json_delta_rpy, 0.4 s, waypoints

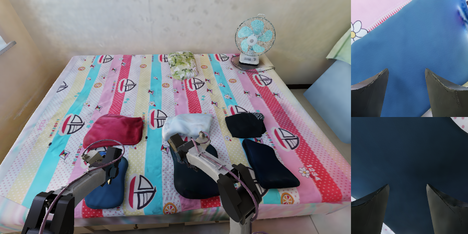R 370 -159 92, 45 -46 -76, -72 -69 -1, 58. L 345 299 62, 42 58 -69, 81 -58 0, 57. Camera -58 -37 894, 68 -4 -73, -7 -100 -1

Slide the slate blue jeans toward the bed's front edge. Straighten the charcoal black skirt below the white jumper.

{"right": {"position": {"x": -6.8, "y": -7.9, "z": -55.2}, "rotation": {"roll": -2.1, "pitch": 0.1, "yaw": -1.5}, "grip": 0.66}, "left": {"position": {"x": -2.3, "y": 6.0, "z": -42.0}, "rotation": {"roll": 1.4, "pitch": -0.2, "yaw": 1.6}, "grip": 0.65}}
